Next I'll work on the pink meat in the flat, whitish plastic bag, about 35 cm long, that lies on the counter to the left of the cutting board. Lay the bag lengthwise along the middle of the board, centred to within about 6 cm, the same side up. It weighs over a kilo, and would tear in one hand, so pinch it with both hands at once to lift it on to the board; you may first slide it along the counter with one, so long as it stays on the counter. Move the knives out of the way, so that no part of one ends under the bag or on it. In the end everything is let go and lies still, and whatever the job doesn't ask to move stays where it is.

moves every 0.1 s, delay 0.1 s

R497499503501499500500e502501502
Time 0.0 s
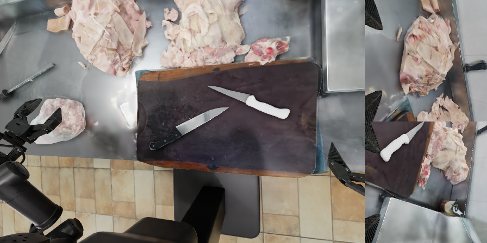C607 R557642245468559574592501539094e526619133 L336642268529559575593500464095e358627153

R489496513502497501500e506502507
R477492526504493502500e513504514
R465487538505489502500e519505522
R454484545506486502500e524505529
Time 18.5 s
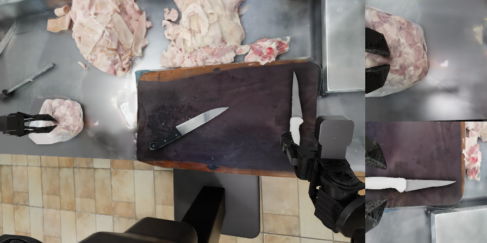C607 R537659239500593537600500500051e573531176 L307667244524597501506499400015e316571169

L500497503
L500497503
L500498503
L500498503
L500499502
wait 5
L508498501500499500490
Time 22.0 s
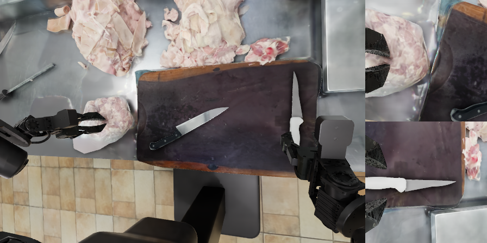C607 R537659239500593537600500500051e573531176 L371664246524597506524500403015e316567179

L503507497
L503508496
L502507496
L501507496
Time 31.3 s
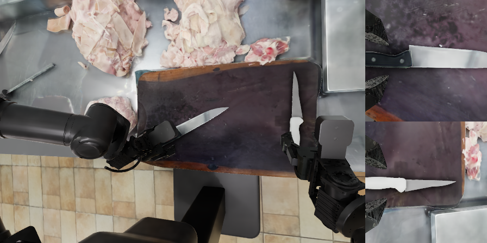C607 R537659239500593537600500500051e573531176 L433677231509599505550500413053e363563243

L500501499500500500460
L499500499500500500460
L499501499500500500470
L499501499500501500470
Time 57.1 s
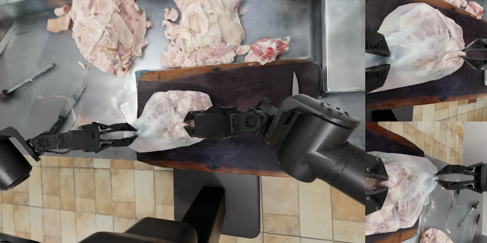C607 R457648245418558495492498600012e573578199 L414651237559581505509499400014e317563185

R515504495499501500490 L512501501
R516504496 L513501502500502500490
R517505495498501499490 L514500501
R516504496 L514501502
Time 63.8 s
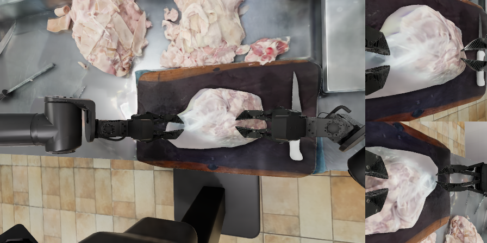C607 R493661245418557501501500600027e578570186 L449664243559581499499500400028e347556233

R503497506501501499514 L500498500500501500513
R503492504501501500509 L498492500500501500508
R504487503501501500506 L495487501500500500506
R504487504 L495486501
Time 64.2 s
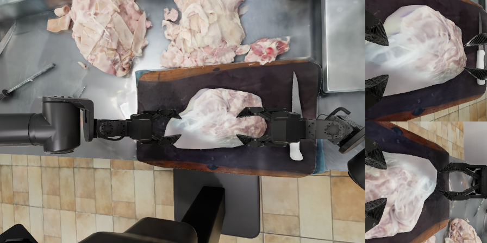C607 R493660243418557500500501600051e578569185 L449663243558581498498500400052e346555233

R504487504502502499510 L495487500500500499509
R504486503501502500509 L495486500500500499508
R505485504501501500507 L494485500501500500506
R505486504 L494485500
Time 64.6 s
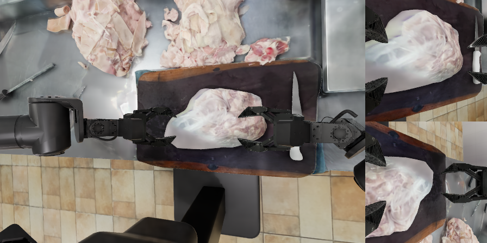C607 R494655242418557500501501600060e579565183 L446658243559581499498500400061e343551230

R504489504 L495488499
R504489504502502499508 L495489500500500500508
R504487503501502499508 L494488499500500500508
R504485504501501500506 L494486500500499500506
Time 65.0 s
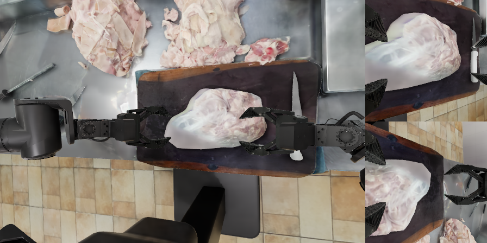C607 R494651241418557500501501600065e579562180 L444653243558581499498500400066e340548227

R504485503 L494485499
R504488504 L496488500
R503493505 L498493500
R502497505 L500497499
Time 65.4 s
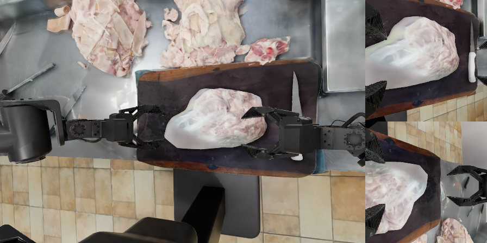C607 R495646240418557500500501600069e579559178 L442648243558581499499500400070e338546224

R501498505
R502498505
R502498505
R502498505
R501499504
R501500503
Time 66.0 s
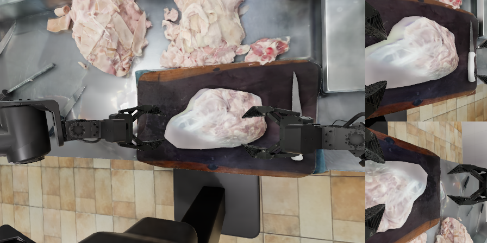C607 R496646241418557500501500600069e579559178 L442648243558581499498500400070e337546223

hold
hold
hold
hold
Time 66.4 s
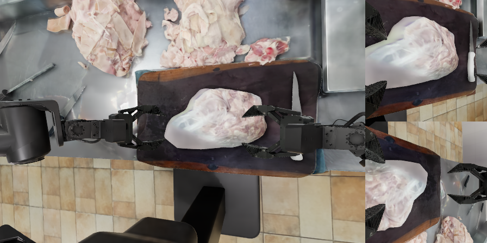C607 R496646241418557501501500600069e579559178 L442648243558581499498500400070e337546223

hold
hold
hold
hold
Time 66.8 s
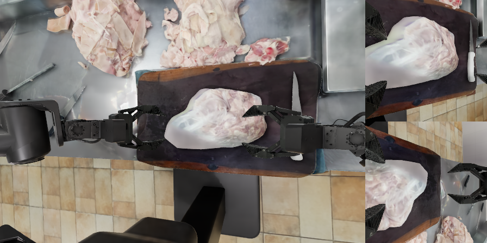C607 R496646241418557501501500600069e579559178 L442648243558581499498500400070e337546223

hold
hold
hold
hold
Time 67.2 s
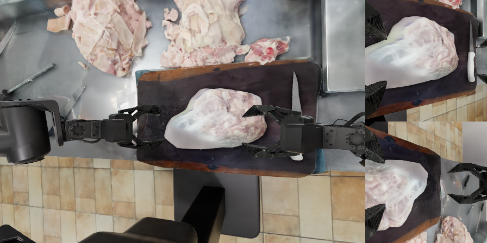C607 R496646241418557501501500600069e579559178 L442648243558581499498500400070e337546223

done
